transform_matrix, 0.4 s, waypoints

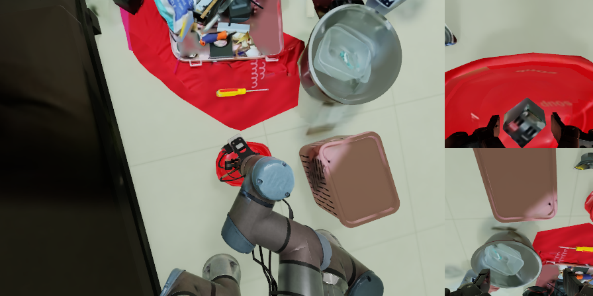R 371 -283 413, 49 -4 -87, 3 100 -3, 87. L 425 50 40, -1 0 -100, 17 98 0, 66. Camera 521 153 654, -6 -7 -100, -20 -98 8
right matrix: -0.871 0.028 0.491 0.371 0.009 0.999 -0.042 -0.283 -0.492 -0.032 -0.870 0.413; gripper: 0.087
left matrix: -0.985 0.174 -0.005 0.425 0.173 0.985 0.003 0.050 0.006 0.002 -1.000 0.040; gripper: 0.066

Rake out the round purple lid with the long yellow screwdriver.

left matrix: -0.932 0.351 0.092 0.458 0.349 0.936 -0.039 0.053 -0.100 -0.004 -0.995 0.119
